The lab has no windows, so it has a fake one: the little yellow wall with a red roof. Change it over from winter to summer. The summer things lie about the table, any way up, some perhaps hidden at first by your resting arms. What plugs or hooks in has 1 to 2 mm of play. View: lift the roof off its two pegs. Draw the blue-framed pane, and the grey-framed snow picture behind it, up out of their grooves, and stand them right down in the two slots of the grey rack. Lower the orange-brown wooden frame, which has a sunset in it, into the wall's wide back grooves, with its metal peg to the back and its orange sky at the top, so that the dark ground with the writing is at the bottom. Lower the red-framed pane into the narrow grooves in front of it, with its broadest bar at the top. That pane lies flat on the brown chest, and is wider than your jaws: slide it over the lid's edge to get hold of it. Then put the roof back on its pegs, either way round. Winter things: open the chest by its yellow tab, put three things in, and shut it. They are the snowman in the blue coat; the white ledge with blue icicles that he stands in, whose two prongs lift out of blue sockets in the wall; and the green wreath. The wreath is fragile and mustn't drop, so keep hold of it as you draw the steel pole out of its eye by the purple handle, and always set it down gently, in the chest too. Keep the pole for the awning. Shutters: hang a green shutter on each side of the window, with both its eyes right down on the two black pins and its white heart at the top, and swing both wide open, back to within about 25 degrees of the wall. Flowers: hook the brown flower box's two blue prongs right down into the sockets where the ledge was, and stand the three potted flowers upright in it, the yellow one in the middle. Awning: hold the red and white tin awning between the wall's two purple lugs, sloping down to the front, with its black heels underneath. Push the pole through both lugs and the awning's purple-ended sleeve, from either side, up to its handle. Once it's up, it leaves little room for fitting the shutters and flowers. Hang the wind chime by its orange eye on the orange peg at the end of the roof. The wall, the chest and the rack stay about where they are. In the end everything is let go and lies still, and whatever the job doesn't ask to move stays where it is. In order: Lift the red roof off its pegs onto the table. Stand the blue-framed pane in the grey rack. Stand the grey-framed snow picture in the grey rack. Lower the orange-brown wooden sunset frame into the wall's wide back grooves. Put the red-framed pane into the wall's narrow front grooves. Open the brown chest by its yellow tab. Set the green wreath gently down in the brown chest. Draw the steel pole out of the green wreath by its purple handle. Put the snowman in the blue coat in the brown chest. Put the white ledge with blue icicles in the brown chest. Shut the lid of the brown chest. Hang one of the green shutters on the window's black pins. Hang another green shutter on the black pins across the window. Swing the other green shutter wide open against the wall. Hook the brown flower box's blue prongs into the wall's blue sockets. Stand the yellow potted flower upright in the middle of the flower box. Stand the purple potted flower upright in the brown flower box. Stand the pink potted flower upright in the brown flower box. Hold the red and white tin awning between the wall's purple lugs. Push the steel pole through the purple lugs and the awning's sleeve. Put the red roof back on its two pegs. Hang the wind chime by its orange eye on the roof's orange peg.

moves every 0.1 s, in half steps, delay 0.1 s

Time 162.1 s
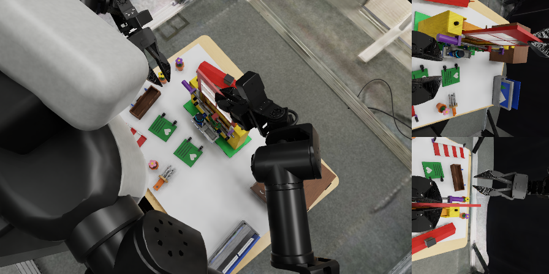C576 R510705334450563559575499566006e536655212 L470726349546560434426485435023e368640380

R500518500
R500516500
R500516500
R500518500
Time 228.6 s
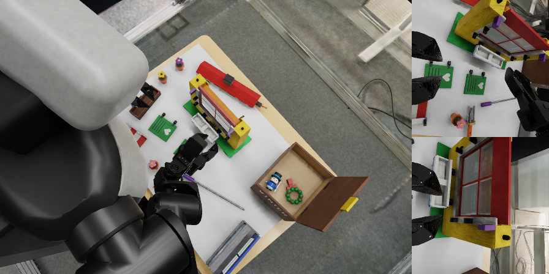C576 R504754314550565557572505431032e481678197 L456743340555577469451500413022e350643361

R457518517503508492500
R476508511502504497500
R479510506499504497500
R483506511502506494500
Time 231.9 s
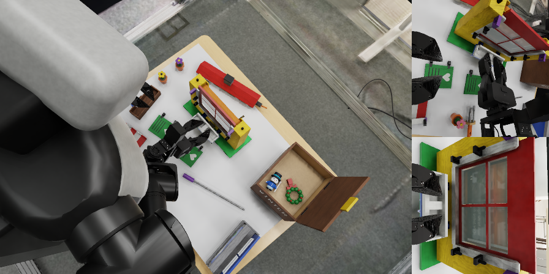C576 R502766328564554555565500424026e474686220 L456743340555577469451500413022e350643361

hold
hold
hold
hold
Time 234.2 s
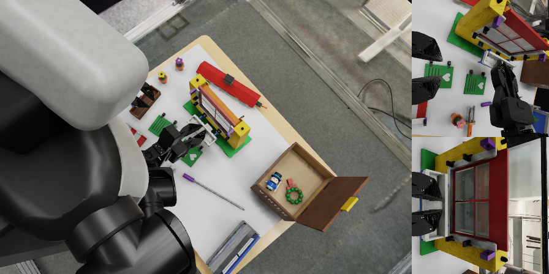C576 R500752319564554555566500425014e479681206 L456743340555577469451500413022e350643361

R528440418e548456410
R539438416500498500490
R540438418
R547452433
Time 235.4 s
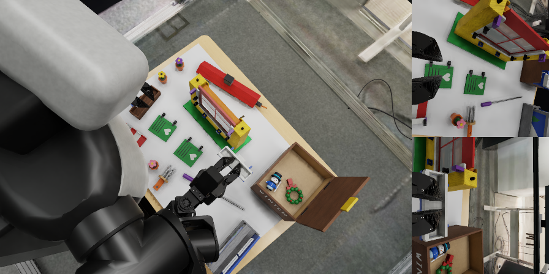C576 R527732290561555556568500426014e503656177 L456743340555577469451500413022e350643361

R557494487
R578490484
R550492493
R550492493
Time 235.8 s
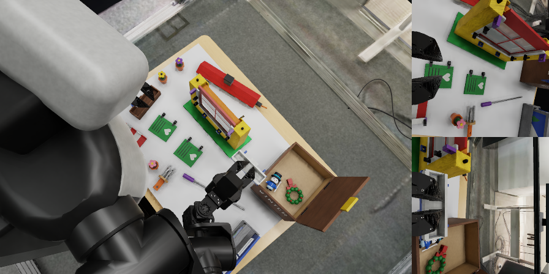C576 R537732287560556557569500427014e509651176 L456743340555577469451500413022e350643361

R563494492
R581490487499498497490
R550492493
R553492492e508486496
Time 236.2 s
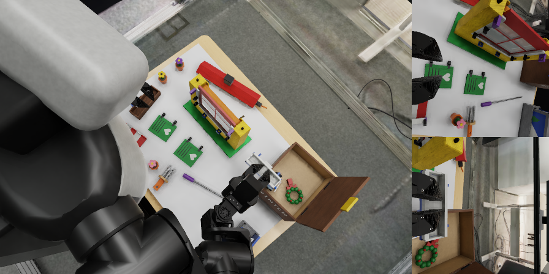C576 R549732285559557557569500428014e513646176 L456743340555577469451500413022e350643361

R563494492e509484497
R577496482
R547498488
R550492490
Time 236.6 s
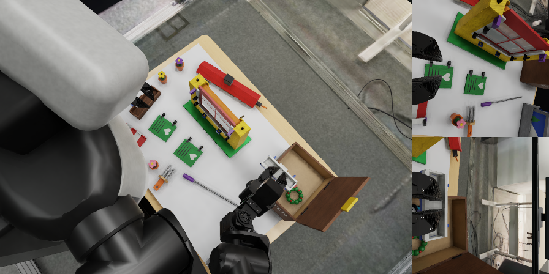C576 R560732282559557557569500428014e516643176 L456743340555577469451500413022e350643361

R564492490
R582490485499498497490
R550490493
R552494498
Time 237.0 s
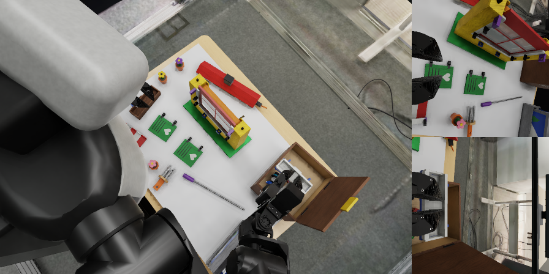C576 R571731280558557558570500429014e519641176 L456743340555577469451500413022e350643361

R561500502
R566508520
R553518540501498498490
R532534538
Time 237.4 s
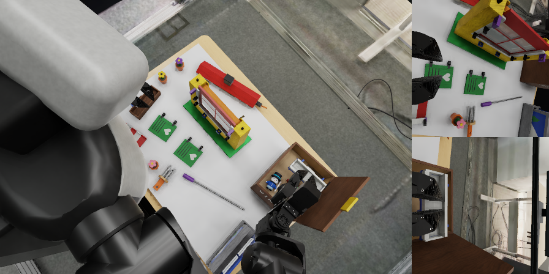C576 R580735283557558558571500430014e519645179 L456743340555577469451500413022e350643361

R523544523
R508534510
R505530503
R505530503
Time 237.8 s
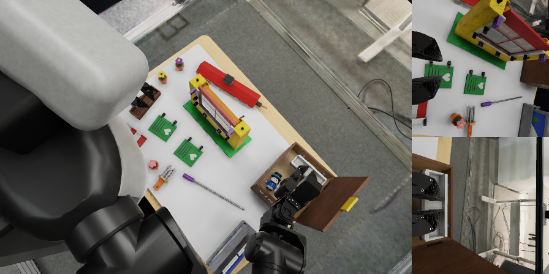C576 R584742286557557558571500430014e517654184 L456743340555577469451500413022e350643361

R499536502
R502522504e483524511
R505516503e484520509
R503516499
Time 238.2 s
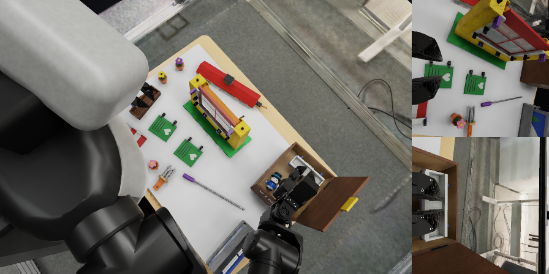C576 R584748287557557559572500430014e515658186 L456743340555577469451500413022e350643361

R498518496
R497514501
R499514502
R501506503
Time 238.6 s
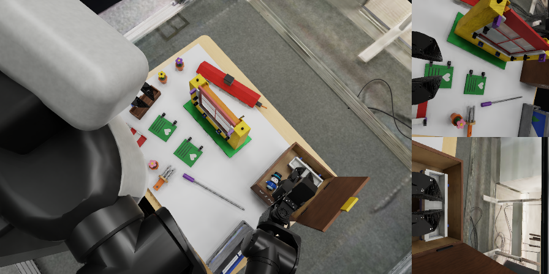C576 R583752286557558558571500430014e513661188 L456743340555577469451500413022e350643361

R502504504
R504506505
R502506504
R502500504
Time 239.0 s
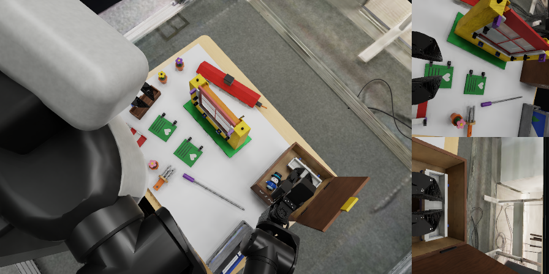C576 R583754286557558558571500430014e513662188 L456743340555577469451500413022e350643361

R502496504
R502496504
R502496504
R501496503
R501496503
R501498503
hold
R501498503
R501496503
R502498501
R502498501
R502498501500500500518
R502498501500500500518
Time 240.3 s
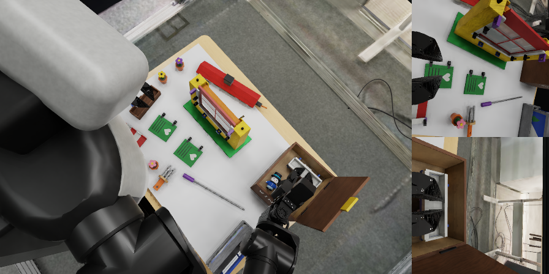C576 R583753286557557558571500430015e513662189 L456743340555577469451500413022e350643361

R502498501500500500515
R500498500500500500506
hold
hold
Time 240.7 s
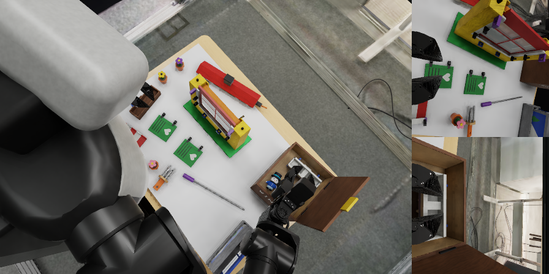C576 R583753286557557558571500430030e513661188 L456743340555577469451500413022e350643361

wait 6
R486488486
R471474471
R464464464503500499500
R466456465506500499500
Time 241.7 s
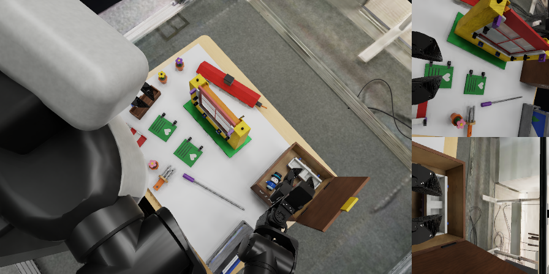C576 R580747282558556559571500429030e513655183 L456743340555577469451500413022e350643361

R472436462509500497500
R479416462513500494500
R481410461514500493500
R479410459514500493500e512420467
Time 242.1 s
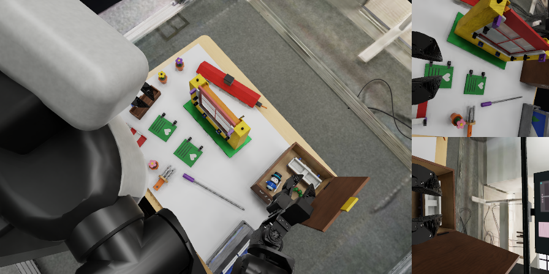C576 R577729275562546564570504429030e516642175 L456743340555577469451500413022e350643361

R475412459514500493500e522416478
R477412458516500494500
R476418460515500496500
R476422460513500494500
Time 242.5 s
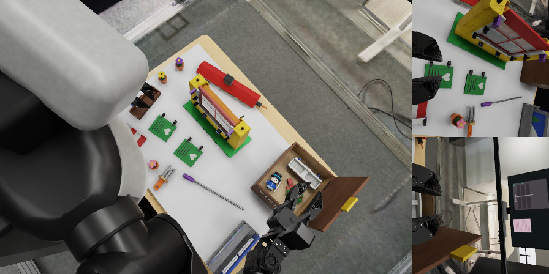C576 R575707267566532568570509429030e523625174 L456743340555577469451500413022e350643361

R486446460511498495500
R498472453509498497500e524478521
R519496446508500496500
R525514452508500496500
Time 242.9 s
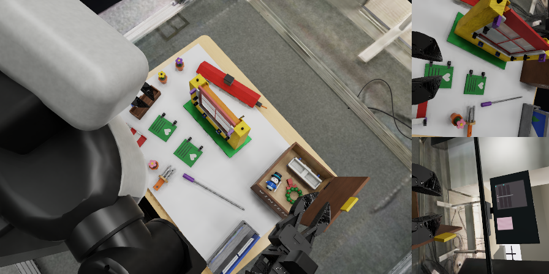C576 R575698259566523572571513431030e529618177 L456743340555577469451500413022e350643361

R529512457508502496500
R520508470505502496500
R517504478
R518504481504502498500
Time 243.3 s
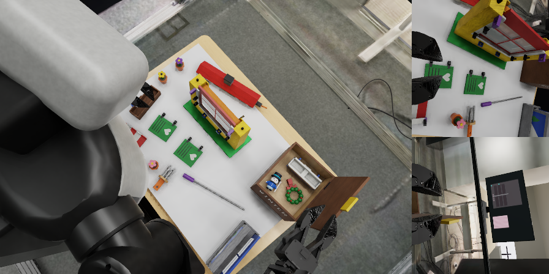C576 R579700253567519572571515431030e523623173 L456743340555577469451500413022e350643361

R518502483505502496500
R514504486
R515502488504500498500
R512502489
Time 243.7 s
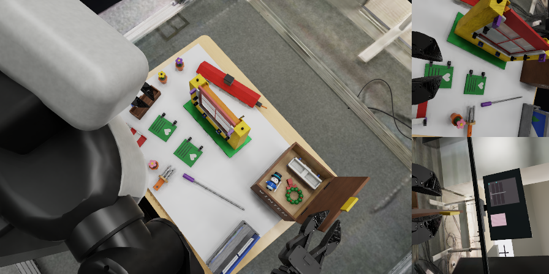C576 R582701250567516573571516431030e519626171 L456743340555577469451500413022e350643361

R513502487
R511502491502502497500
R507500493
R503498495
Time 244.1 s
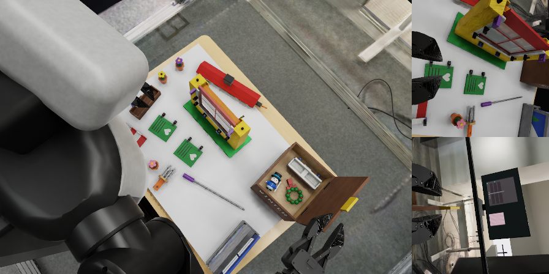C576 R584702248568515572570516430030e517628170 L456743340555577469451500413022e350643361

hold
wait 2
R517504514502498501500
R529508524
R534500525
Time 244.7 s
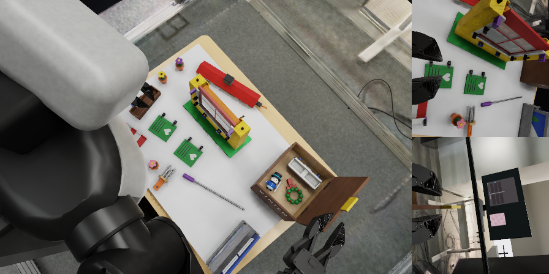C576 R586703251567515573571517431030e516629170 L456743340555577469451500413022e350643361

R520496513
R516498513
R514504514
R514500514
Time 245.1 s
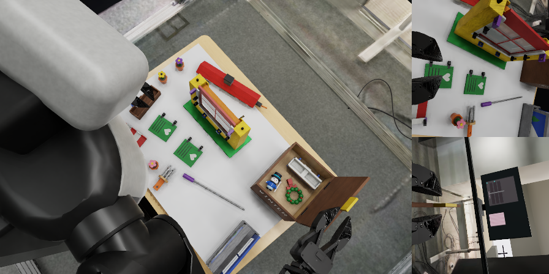C576 R590703254567515573571517431030e515632170 L456743340555577469451500413022e350643361

R511500512
R509500511
R504502508
R504502508
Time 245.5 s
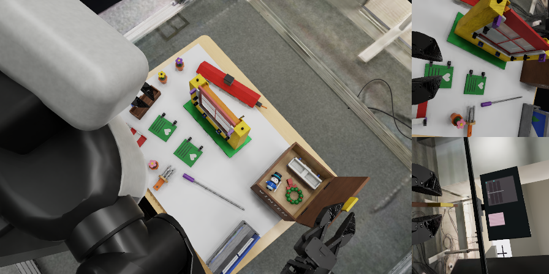C576 R592703256567514573571517431030e515634171 L456743340555577469451500413022e350643361

R506504509
R508502510
R504502505502500501493
R500500500502500501493
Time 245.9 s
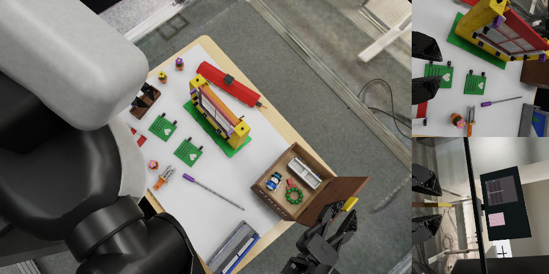C576 R594704257567514573571517431029e515635171 L456743340555577469451500413022e350643361

R498502499500500500486
R497502501500500500490
R498502499500500500493
hold
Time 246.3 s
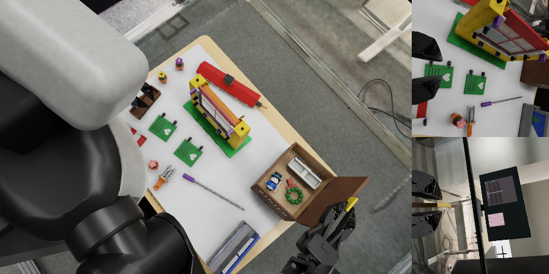C576 R594704257567514573571517431016e515635171 L456743340555577469451500413022e350643361

hold
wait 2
R500502500500500500494
R500500500500500500494
R499500502500500500491
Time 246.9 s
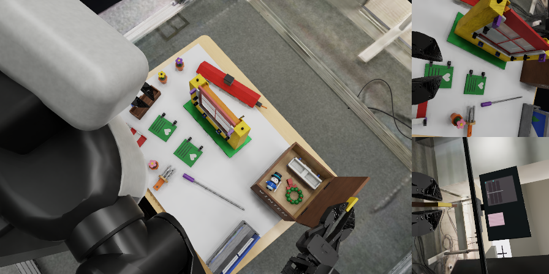C576 R594704257567514573571517431011e514635171 L456743340555577469451500413022e350643361

R499500502500500500493
R500500500500500500494
R500502500500502500495
R500502500500502500495
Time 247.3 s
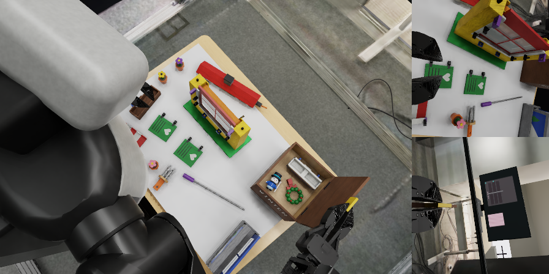C576 R593704257567514573571517431007e514635171 L456743340555577469451500413022e350643361

hold
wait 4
R491500511492500494494
R478498522484500487494
R468498529479500481494
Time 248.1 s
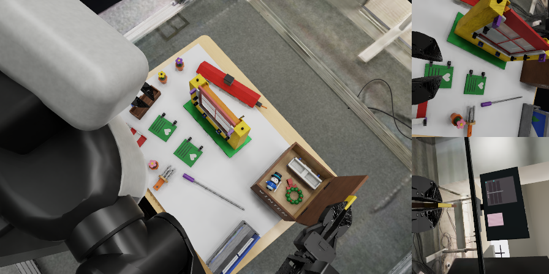C576 R591703260568514572571510430007e515635171 L456743340555577469451500413022e350643361

R462500535477500477494
R461504537475500476494
R462506539475500476494
R463510538477500477494
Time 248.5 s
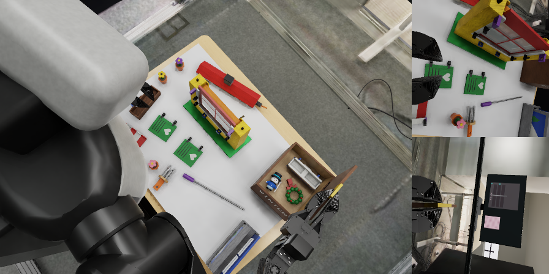C576 R583703268571514569570483431007e515636171 L456743340555577469451500413022e350643361

R463514538477500477494
R463518538475500476494
R463522538475500476494
R465526534475500476494e468544505
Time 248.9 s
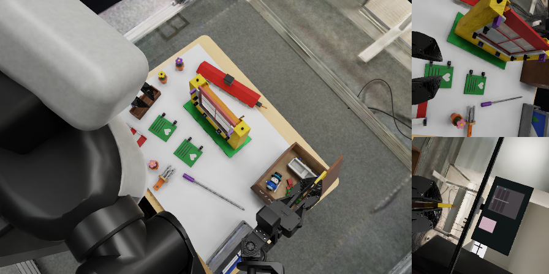C576 R575707276573513567565458437007e512641172 L456743340555577469451500413022e350643361

R466528533475500476494e466550508
R467532531475502476494
R467534531476502474494
R471538529478502476494
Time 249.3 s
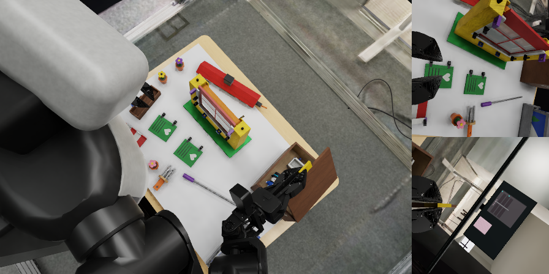C576 R567713283575511565555435447007e506651175 L456743340555577469451500413022e350643361

R472542527477500477494
R473544526475500476494
R477546523475500476494
R478550522475500476494
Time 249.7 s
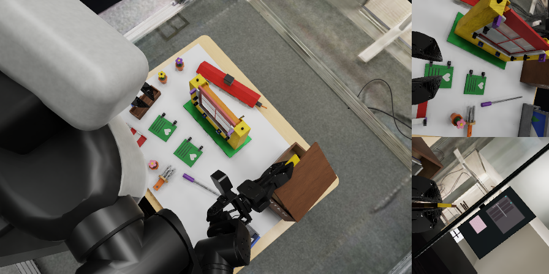C576 R561721289577508563541418460007e500662181 L456743340555577469451500413022e350643361

R479552520473502475494
R483554518474502473494
R486554514476500474494
R489556512475500476494
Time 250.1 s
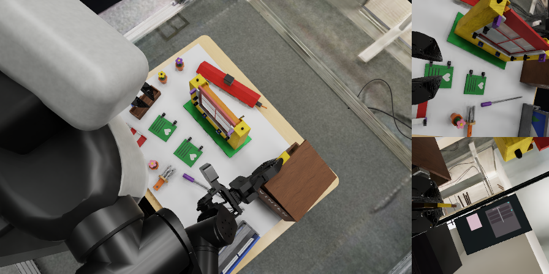C576 R557732293579505562524406476007e496670189 L456743340555577469451500413022e350643361

R493550507478500478494
R497534505486500486494
R499530502486500488494
R499528502486500488494
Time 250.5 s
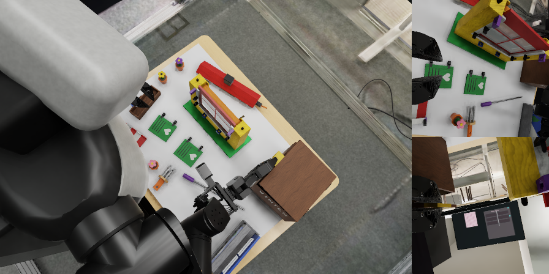C576 R556740294579502561512401489007e494676197 L456743340555577469451500413022e350643361

R500526500488500489494
R503514499494500494494
R503512499496500495494
R501514498494500494494
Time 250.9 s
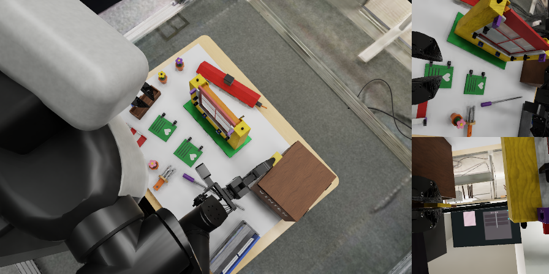C576 R555743294579501561506400494007e493678200 L456743340555577469451500413022e350643361

R503514499493502496494
R503514499493502496494
R501516498493500493494
R501516498493500493494
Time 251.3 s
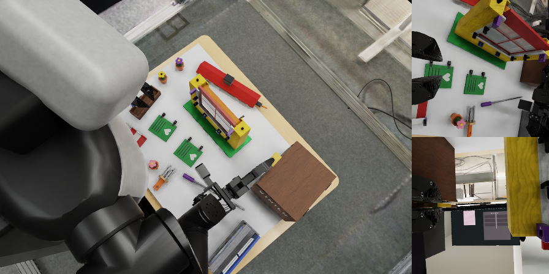C576 R555746295579500561502400498007e492679203 L456743340555577469451500413022e350643361

R503508499
R503502499
hold
hold
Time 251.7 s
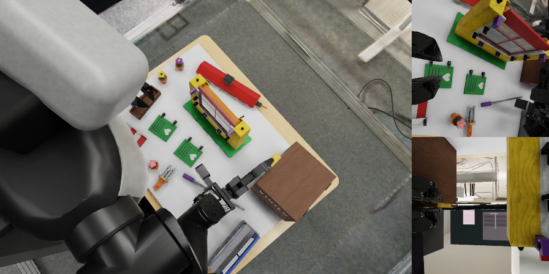C576 R555747295579500561500400500007e492680204 L456743340555577469451500413022e350643361

R501502498500500500520
R501500498500500500520
R501500498500500500516
R501500498500500500507
hold
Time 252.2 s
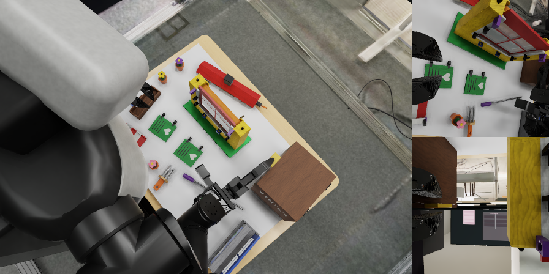C576 R555747294579500561500400500025e492680204 L456743340555577469451500413022e350643361

hold
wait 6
R478500486
R460500471
R447508467500502507540
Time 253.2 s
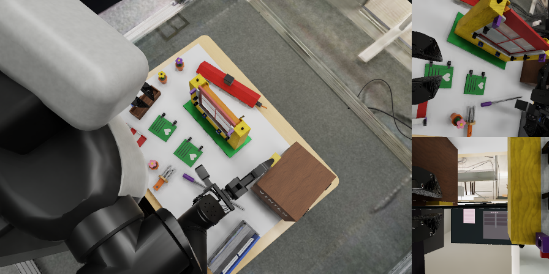C576 R553746292579499561500400499026e490679203 L456743340555577469451500413022e350643361

R449512476502502511540
R451516491507506519540
R451520501508510527539
R445522511511510534527
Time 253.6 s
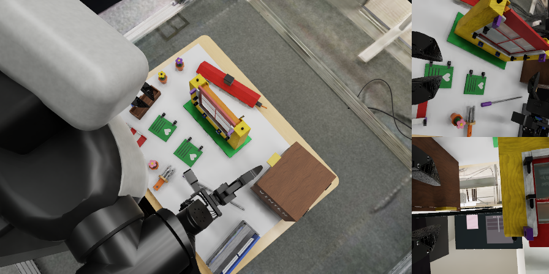C576 R543749290582508557512401495076e485679199 L456743340555577469451500413022e350643361

R442524512511512534516
R440524511511512534506
R439524512513512535500
R441524509512512537500
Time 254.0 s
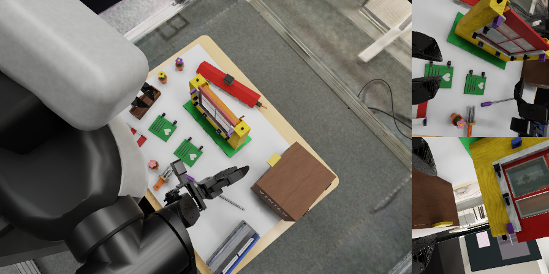C576 R533754292582523552535408485093e479679198 L456743340555577469451500413022e350643361

R440522511512512537500
R442522512513512535500
R442524512513512535500
R442524512511512534500
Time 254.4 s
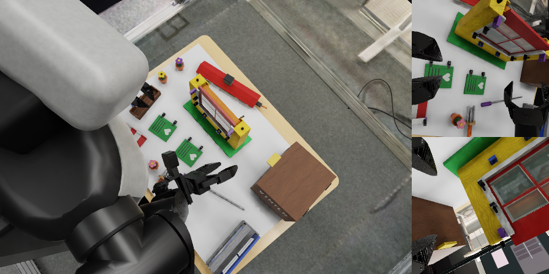C576 R521759294578540548556421473093e473678198 L456743340555577469451500413022e350643361

R440522511510512536500e456496502
R440522511512512537500e458494501
R441522509513514535500
R443522510511514534500
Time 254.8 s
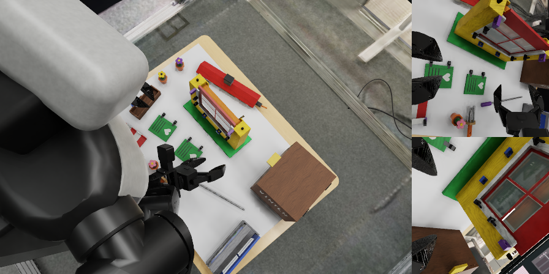C576 R510764297571555545571440462093e466678198 L456743340555577469451500413022e350643361

R442522512512512537500
R443522510513512535500
R444522508511512534500
R440524511510512536500
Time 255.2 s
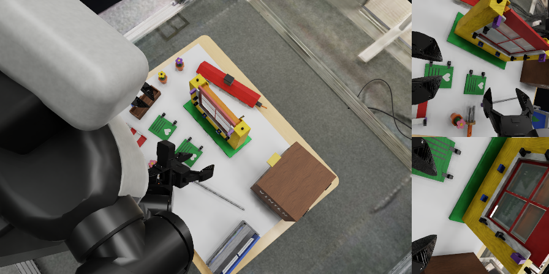C576 R499769300559567545579464451093e461677199 L456743340555577469451500413022e350643361

R445520511509512533500e492498502
R465512506507508519500e506500499
R474508507507504514500
R471512507507506519500
